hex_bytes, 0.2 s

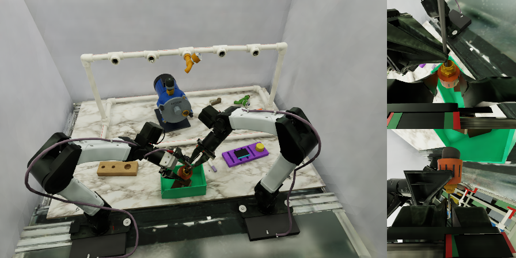R -11 699 531, -66 61 -44, 75 46 -48, 5. L -33 752 544, 89 37 -27, -41 36 -84, 52. Camera 886, 0 70 72, 100 0 0

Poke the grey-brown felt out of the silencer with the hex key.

8007FD803800800800FFF7FD7FC803800800800E05
